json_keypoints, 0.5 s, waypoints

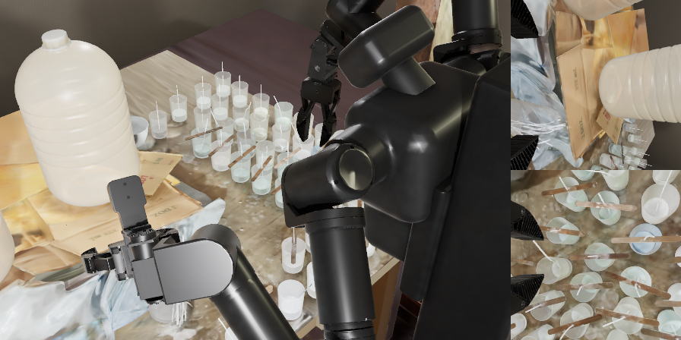R 341 -155 206, -4 16 -99, -96 -28 0, 39. L 263 447 316, 76 -30 -57, -36 -93 0, 105. Camera -464 849 1114, 56 -55 -62, -71 -71 0
{"right": {"points": [346.0, -174.2, 324.6, 369.0, -146.5, 206.3, 312.2, -163.3, 206.2]}, "left": {"points": [171.3, 482.8, 385.2, 240.2, 388.8, 316.3, 285.8, 505.4, 316.6]}}

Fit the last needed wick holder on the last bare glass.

{"done": true}
